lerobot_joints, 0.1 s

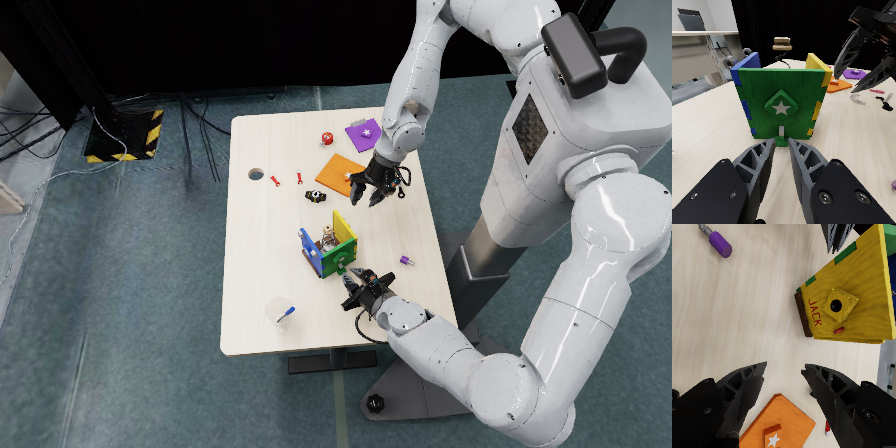R joints -40 -21 -9 -123 1 37 17, 302 -175 74, 36 22 -91, 91 13 39, 49. L joints 30 -42 33 -93 -57 -20 4, 360 32 59, 41 -77 -50, -88 -48 1, 15. Camera 428 470 1071, -4 -50 -86, -100 9 0
{"right_j1.pos": -39.8, "right_j2.pos": -20.9, "right_j3.pos": -9.5, "right_j4.pos": -123.0, "right_j5.pos": 0.6, "right_j6.pos": 36.9, "right_j7.pos": 17.2, "right_grip.pos": 63, "left_j1.pos": 29.6, "left_j2.pos": -41.7, "left_j3.pos": 32.5, "left_j4.pos": -92.7, "left_j5.pos": -57.2, "left_j6.pos": -19.9, "left_j7.pos": 4.5, "left_grip.pos": 19}

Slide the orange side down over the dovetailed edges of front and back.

{"right_j1.pos": -28.2, "right_j2.pos": -22.1, "right_j3.pos": -16.2, "right_j4.pos": -114.7, "right_j5.pos": 2.6, "right_j6.pos": 32.0, "right_j7.pos": 30.2, "right_grip.pos": 61, "left_j1.pos": 29.6, "left_j2.pos": -41.7, "left_j3.pos": 32.5, "left_j4.pos": -92.7, "left_j5.pos": -57.2, "left_j6.pos": -19.9, "left_j7.pos": 4.5, "left_grip.pos": 18}
